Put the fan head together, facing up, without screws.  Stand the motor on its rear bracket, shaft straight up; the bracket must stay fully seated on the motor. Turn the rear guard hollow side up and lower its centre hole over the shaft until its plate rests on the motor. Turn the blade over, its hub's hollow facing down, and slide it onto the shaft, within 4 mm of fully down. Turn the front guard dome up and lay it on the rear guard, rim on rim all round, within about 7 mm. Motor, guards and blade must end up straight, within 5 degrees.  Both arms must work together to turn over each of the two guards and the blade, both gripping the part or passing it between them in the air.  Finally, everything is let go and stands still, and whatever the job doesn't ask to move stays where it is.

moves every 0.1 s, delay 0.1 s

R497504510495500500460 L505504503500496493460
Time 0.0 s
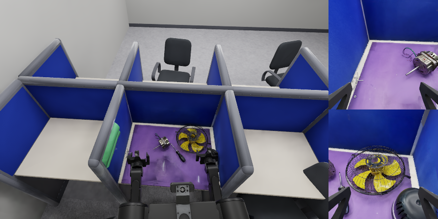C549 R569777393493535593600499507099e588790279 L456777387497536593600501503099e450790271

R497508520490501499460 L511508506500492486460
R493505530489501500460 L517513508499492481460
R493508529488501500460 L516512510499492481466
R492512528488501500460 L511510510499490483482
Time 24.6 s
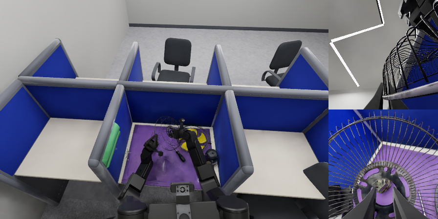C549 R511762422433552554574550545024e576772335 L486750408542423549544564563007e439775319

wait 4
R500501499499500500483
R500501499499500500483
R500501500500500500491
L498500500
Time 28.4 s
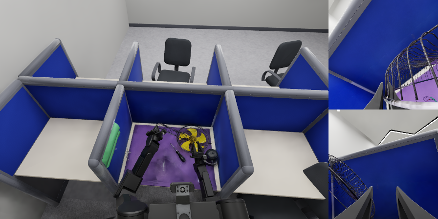C549 R553764402486444582596513526034e582790288 L485750426512515598570569481006e434770322

R485513521504503500500 L502493508492499496495
R486514517502502501500 L502495508494499496495
R489511514504503500500 L502501507492499496495
R487512517502502500500e495495525 L503497507493499496495
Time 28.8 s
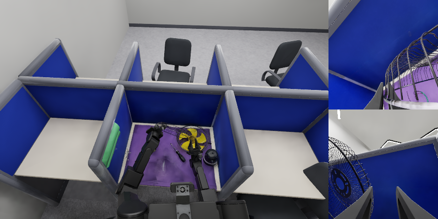C549 R550767409491436576597511521034e577789298 L486749428511528595574562474006e436769326

R488507515503501501500e498494524 L502497507494499497495
R489508512502500500500 L502497506496499497495
R493509508 L505497504498500497495
R495506503 L507499505493500496495
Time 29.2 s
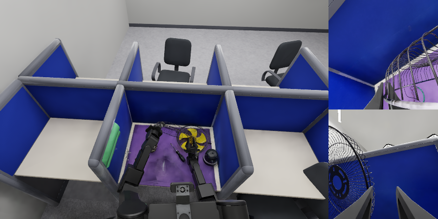C549 R547768414493432573598509519034e575787305 L484750429509535593577557471006e437767329

R495503501 L507501506487499494495
R495502501 L508496508491500495495
R495502501 L509496507491500494495
R494503501e504498504 L509500506487499494495
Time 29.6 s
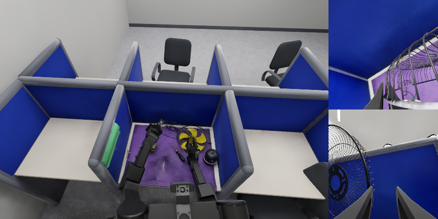C549 R547769414493432573598509518034e575787306 L484752430509549587580548465006e439766332

R495502501e505498504 L510497507490500495495
R495502500 L512493505497502496495
R498502500 L516492502501503496495
R499503500 L517493500501503496495
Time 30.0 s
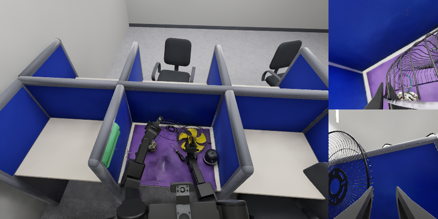C549 R546769414495432573598511518034e575787307 L482754432508559581582542462006e440764335

R499503500 L516493500501503497495
R499503500 L516493500501503497495
R499503500 L514493500501503497495
R499503500 L514492500501503497495
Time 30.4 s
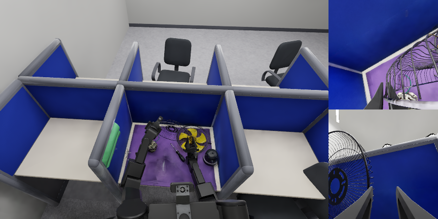C549 R546769414494432573598511518034e575787307 L482754432508559581583541462006e441764335

R499503500 L514493500501503497495
R492503497498503500500 L514492500501503497495
R486504495496507501500 L514492500501503497495
R483501494497505502500 L511493500502502498495
R481499495498503503500 L511493500502502498495
R482495500498502502500 L513495499501503499494
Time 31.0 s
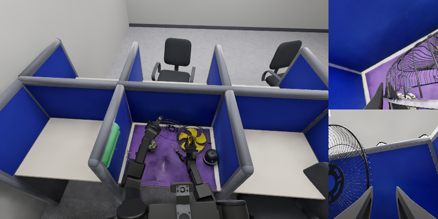C549 R546769414501435576599511508034e572788306 L482753432509558581583540462006e441764335

R483490505e497497510 L513495499501503499494
R484486509e503495515 L514495499501503499494
R483487507502496499466 L514497498501503499494
R485489504502497499466 L516498497500504499494
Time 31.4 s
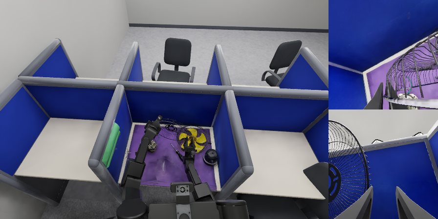C549 R545768416505437578599513504026e571787307 L482752433508558581584540463006e441763335

R490496501501498500482 L516500496500504499495
R494499500 L511499498
R493499500 L510499498
R493499500 L510500498
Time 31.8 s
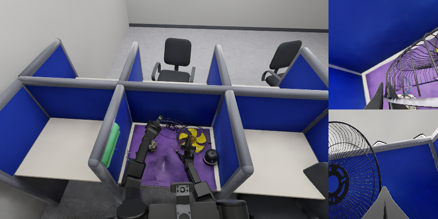C549 R543767416504436577599512505000e571787308 L483752432509558581583540462006e442763335

R493499500 L510500498
R493499500 L510500498
R493499500 L510500498
R493499500 L510500498
R493499500 L510500498
R493499500 L510500498
R493499500 L510500498
R493499500 L510500498
R499501496 L510500498
R504504491 L510500498
R505505487 L510500498
R505508484501500500500 L509500498
R504507486 L507499499
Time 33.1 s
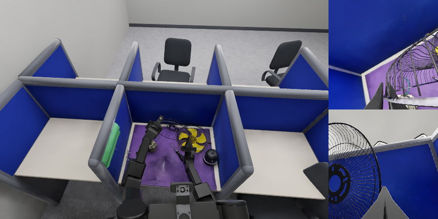C549 R544768414503435576599512506000e572787307 L484752432510558581583540461006e442763335

R501507490500500500535e511501494 L504499499
R500507490500499500535e511500496 L504499499
R494506490500497499527 L503499499
R489506490500498500508 L503499499
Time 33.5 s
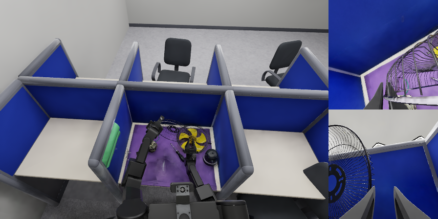C549 R547769411504434575599512505030e575788305 L485752432511558581582540460006e442763335

R487506490 L503499499
R488505492 L503499499
R489504493 L503499499
R489503495e501500499 L502499499
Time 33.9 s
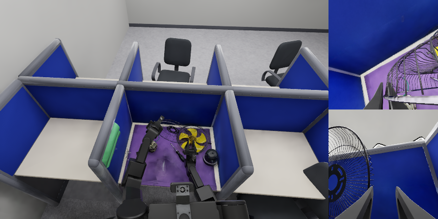C549 R547770409504434575599512505033e576788303 L485752432511558581582540460007e442763335

R490503495e501500499 L503499499
R489502496500496501500 L502499499
R491502496500497501500 L503499499
R490501497 L503499499
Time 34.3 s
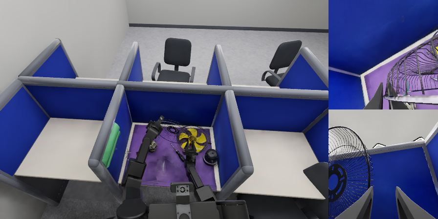C549 R546770409504434575599512505033e576788303 L485752432511558581583540460007e442763335

R490502497 L503499499
R491502497 L503499499
R500503496 L502499499
R507503495 L502499499
R508503495 L503499499
R510507493 L502499499
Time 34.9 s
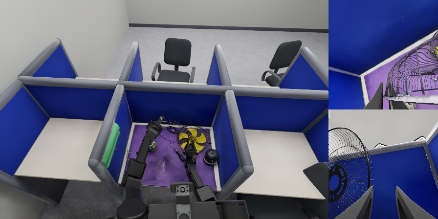C549 R547770408503433575599512507033e577788303 L485752432511557581583540460007e442763335

R512508492
R513509491
R513510491 L497500501
R511509491 L495500501
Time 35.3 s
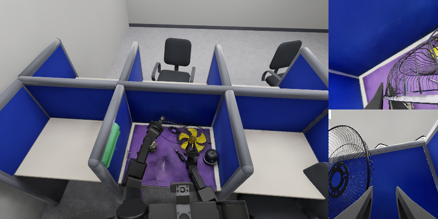C549 R548772407502434575599512509034e579788302 L488752432513557581582539459006e443764336

R511506493 L492503502
R512506493 L492503502
R513506492 L492503502
R512506493 L494503502
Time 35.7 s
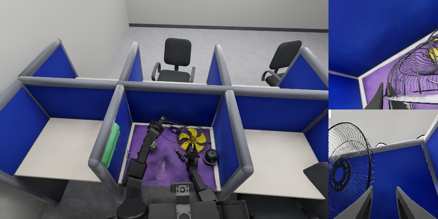C549 R549774405501434575599512509034e580789300 L488752431514557581582539459006e443764336

R510504495 L494502502
R510502497 L495501501
R509501498 L496501501
R510501498 L498500501
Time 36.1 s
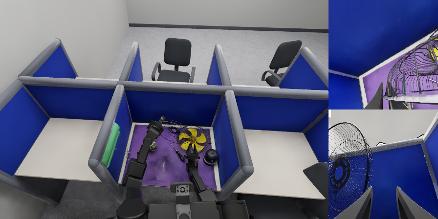C549 R549775404501435576599512509034e580789299 L487752431513557581582540459006e443764336

R506501498
R504500498
R502499499
R502498500
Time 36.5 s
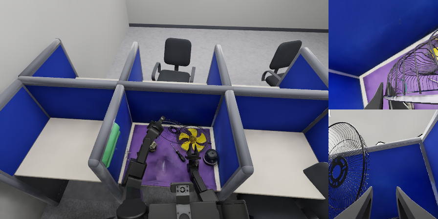C549 R551776403502435576599512508034e581789298 L487752432513557581582540459006e443764335

R502498500
R502498500
hold
hold
hold
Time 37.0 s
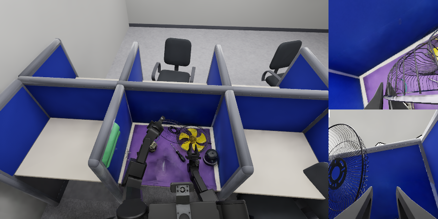C549 R551776403502434575599512508034e581789298 L487752432513557581582540459006e443764335

R490493498497504500500
R479486495495508501500
R471479494497506502500
R469477498498504504500
R481478505
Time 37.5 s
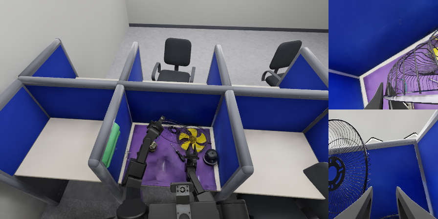C549 R548772403511441580599512495034e576790296 L487752432513557581582540459006e443764336

R488481510e497497516
R493481516e503495521
R493478520
R500486513501500499466
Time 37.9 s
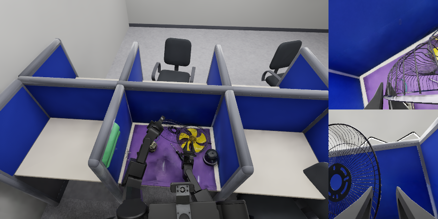C549 R544766406512441580599514495034e573789299 L487751432513557581582540459006e443764336

R499496505500500499466
R497500502500500500480
hold
hold
